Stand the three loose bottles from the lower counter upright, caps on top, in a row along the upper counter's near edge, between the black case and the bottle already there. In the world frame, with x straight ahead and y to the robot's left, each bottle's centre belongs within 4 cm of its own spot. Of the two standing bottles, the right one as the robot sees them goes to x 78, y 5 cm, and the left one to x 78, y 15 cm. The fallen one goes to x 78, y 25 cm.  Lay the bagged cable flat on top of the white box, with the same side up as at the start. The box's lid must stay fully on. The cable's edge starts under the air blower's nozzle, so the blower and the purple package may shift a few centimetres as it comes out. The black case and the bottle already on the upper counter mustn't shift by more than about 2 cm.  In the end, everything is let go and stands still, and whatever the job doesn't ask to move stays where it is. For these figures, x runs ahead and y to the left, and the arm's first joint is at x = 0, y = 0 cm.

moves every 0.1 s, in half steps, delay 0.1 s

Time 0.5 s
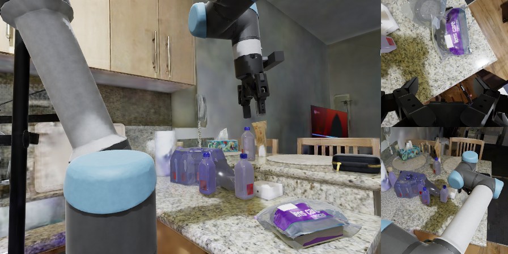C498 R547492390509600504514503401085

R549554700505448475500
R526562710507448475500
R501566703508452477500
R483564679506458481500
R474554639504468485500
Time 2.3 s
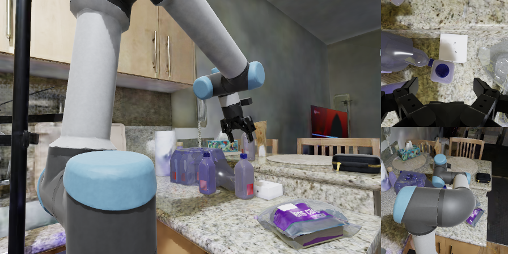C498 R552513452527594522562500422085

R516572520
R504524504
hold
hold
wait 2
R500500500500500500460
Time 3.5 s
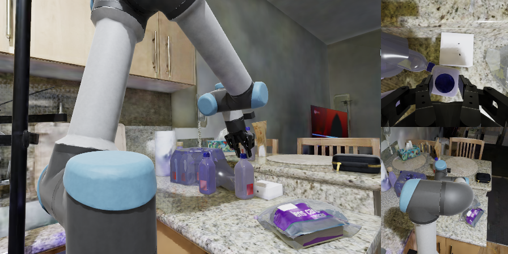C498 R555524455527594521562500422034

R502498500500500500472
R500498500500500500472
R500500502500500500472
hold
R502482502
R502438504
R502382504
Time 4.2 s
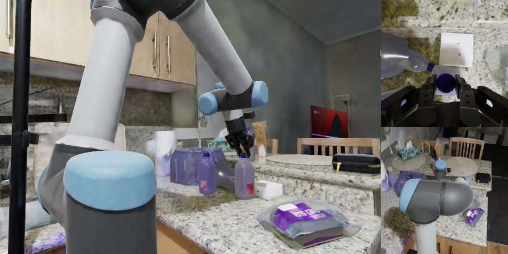C498 R555523455527594521562500422028

R498344500
R491346493
R491386491
R494444497
R498482500
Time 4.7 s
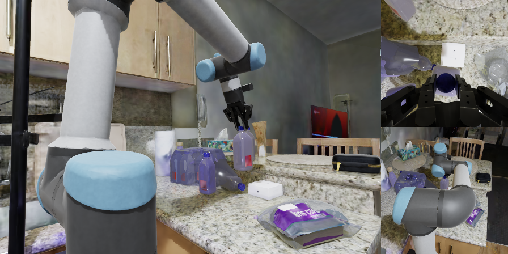C498 R554495454527594521562500422028

R500494502
R502494502
R500494502
R500496500
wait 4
R519496504
R564492511500506500490
R627488521500512500490
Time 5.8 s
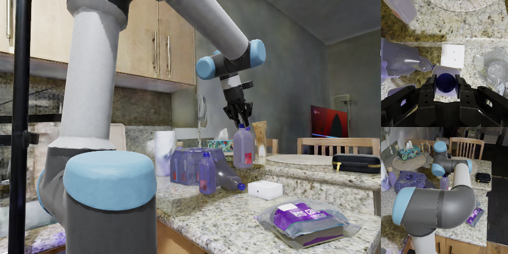C498 R556493455527594521562500422028

R683492521500518502490
R716498511500520502490
R727506494498520502490
R711514482498518500490
R674518476498516502490
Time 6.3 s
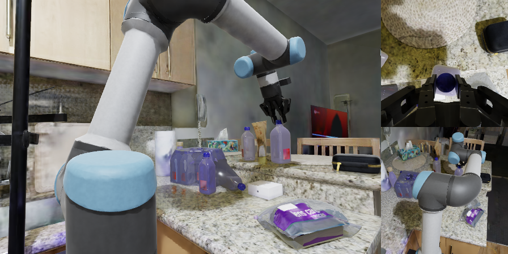C498 R599491457530594518550500414028

R613518480500510502490
R551514491
R512510499
R500508502
R500506502
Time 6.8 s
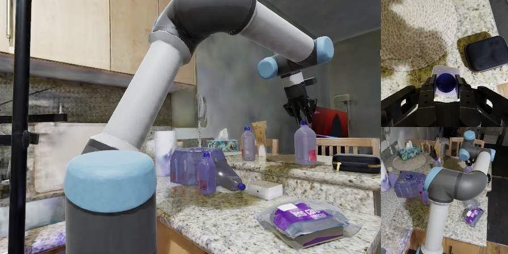C498 R618492454531594516545500411028

R500508502
R500508502
R500506500
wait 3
R500506500
R500514500
R500516500
R500512500
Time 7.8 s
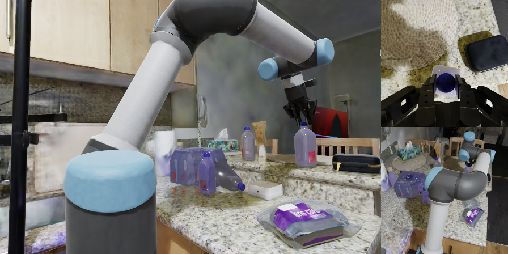C498 R618494454530594516545500411028

R500504500
hold
hold
hold
R500500500500500500538
R500500500500500500538
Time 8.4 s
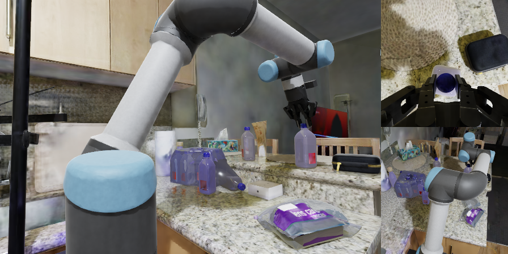C498 R618495454530594516545500411028

R496490496500500500538
R489478495500500500528
R485470494500500498517
R485468494500502498505
R485466494
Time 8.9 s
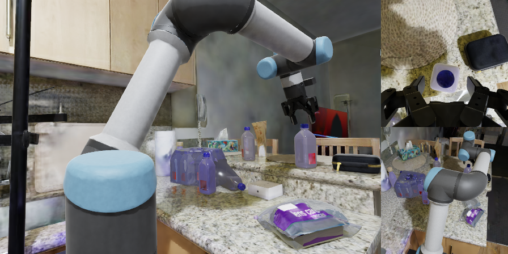C498 R617492453531594516545500411066

R487470493
R491480495
R496488498
R498492498
R498494498
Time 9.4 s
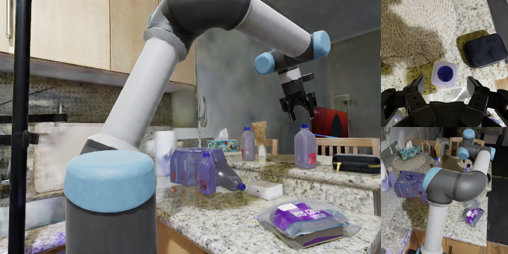C498 R615488452531594515545500411066

R498494498
R498496498
R500496500
hold
hold
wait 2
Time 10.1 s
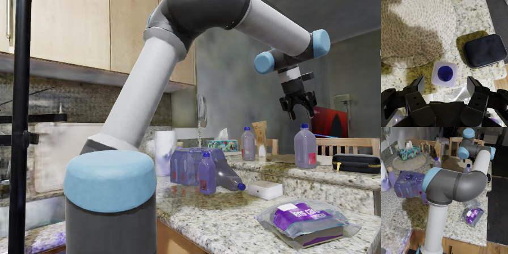C498 R615488452531594515545500411066

R479506512498496500500
R422520544500488500500
R340538581500476500500
R263556601500468500500
R209568597500460500500
R303544557500474500500
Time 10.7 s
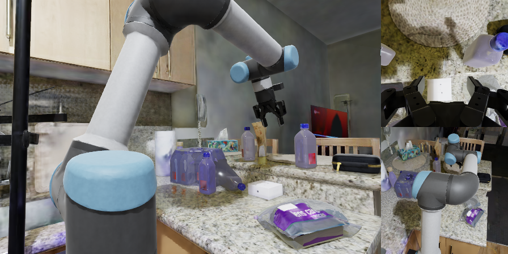C498 R583496467528594519558499419066

R295546538500472500500
R273556520500470500500
R302550515500474500500
R335540497502478500500
R354536487502480500500
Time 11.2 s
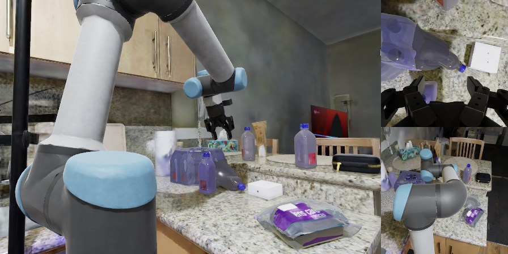C498 R535508474523594525575499434066

R353538483500480502500
R437514491500490500500
R486504497
hold
hold
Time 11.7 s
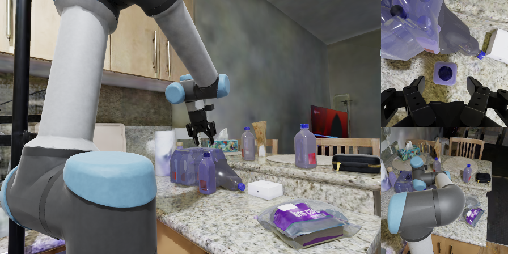C498 R516512472521594528581499441066

hold
R505524508
R514568521
R517588524
R512560515
R504522504
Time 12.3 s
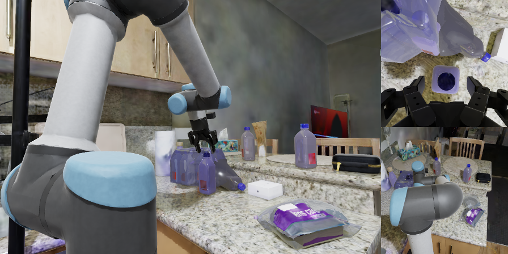C498 R518522475521594528581499441066

R502506498
R502506500
R500504500
hold
hold
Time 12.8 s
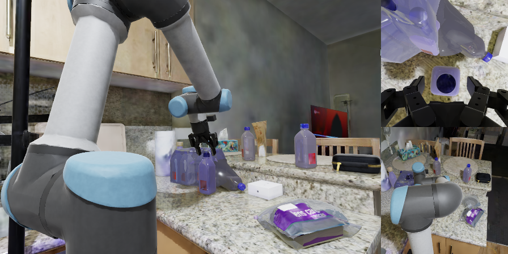C498 R518524475521594528581500441066

hold
R500500500500500502460
R500500500500500502460
R500500500500500500460
R500498500500500498460
R500498500500500500466
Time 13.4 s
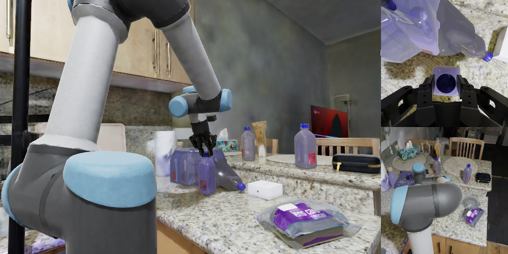C498 R518524475520594528581500441031

R500500500500500500472
R500500500500500500472
R500498500500500500472
hold
hold
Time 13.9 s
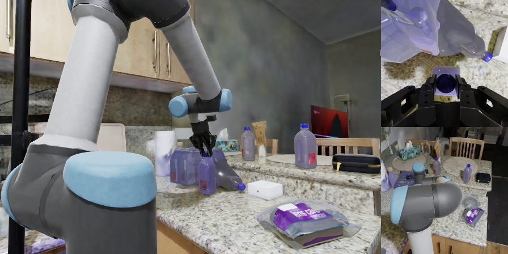C498 R518524475520594528581500441028

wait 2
R502482502
R505436506
R505380508
R503340506
R498342498
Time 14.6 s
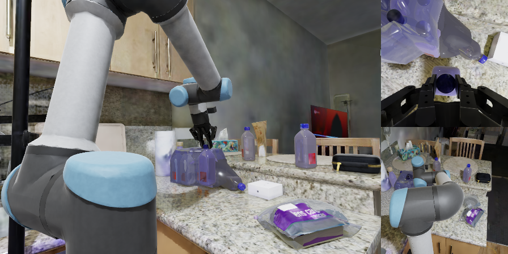C498 R518511476520594527581500441028

R497382494
R498440496
R500480500
R500492502
R500492502
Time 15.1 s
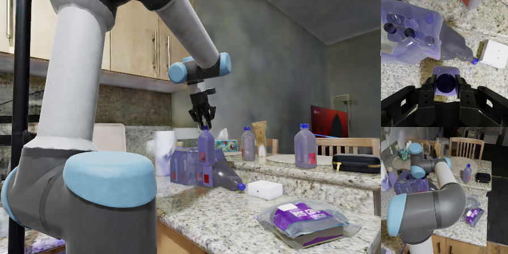C498 R518493475520594527581500441028

R500494500
hold
hold
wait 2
R521498506
R579496520
